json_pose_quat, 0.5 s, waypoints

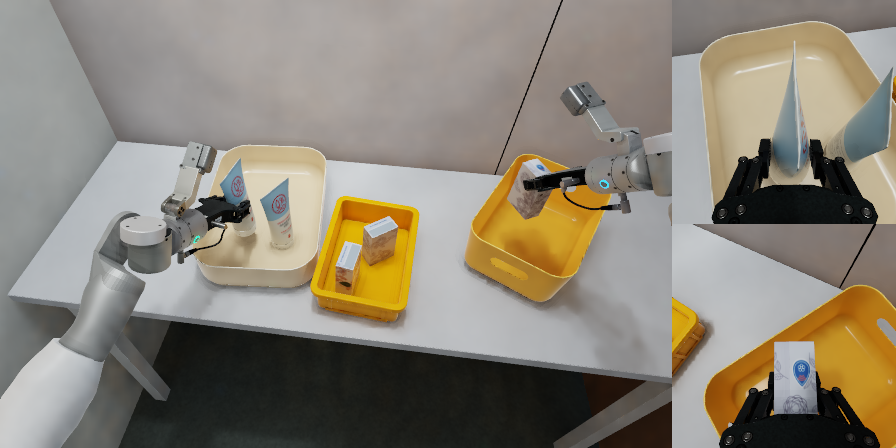R 668 -323 206, 61 28 -74, 41 -91 0, 27. L 638 246 134, 83 -23 -50, -27 -96 0, 36. Camera 69 1 762, 64 5 -76, 8 -100 0
{"right": {"position": [0.668, -0.323, 0.206], "rotation": [0.078, -0.912, -0.197, -0.350], "gripper": 0.027}, "left": {"position": [0.638, 0.246, 0.134], "rotation": [0.069, 0.858, -0.117, 0.495], "gripper": 0.036}}

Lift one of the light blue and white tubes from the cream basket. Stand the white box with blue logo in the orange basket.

{"right": {"position": [0.695, -0.373, 0.164], "rotation": [0.054, -0.924, -0.134, -0.354], "gripper": 0.019}, "left": {"rotation": [0.069, 0.858, -0.117, 0.496], "gripper": 0.029}}
